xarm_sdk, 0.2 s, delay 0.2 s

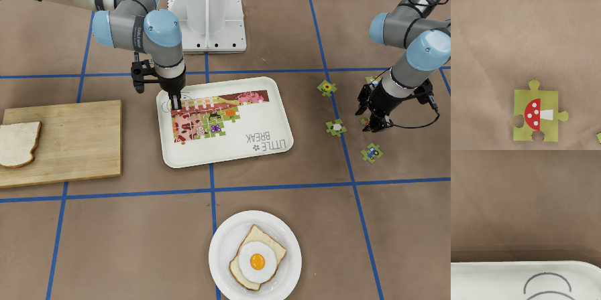R 332 -104 17, 0 -1 -100, -99 -10 0, 0. L 428 448 41, -1 -1 -100, 99 13 -1, 53. Camera 852 -40 828, -41 8 -91, 8 100 5
right.set_servo_cartesian([331.7, -104.5, 17.2, 179.8, -0.3, -84.3])
right.set_gripper_position(0)
left.set_servo_cartesian([428.3, 448.1, 40.6, -179.6, 0.3, 97.7])
left.set_gripper_position(517)

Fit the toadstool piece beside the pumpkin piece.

right.set_servo_cartesian([331.7, -104.6, 17.3, 179.7, -0.4, -84.4])
right.set_gripper_position(1)
left.set_servo_cartesian([423.3, 471.6, 15.9, -179.6, 0.3, 96.2])
left.set_gripper_position(524)
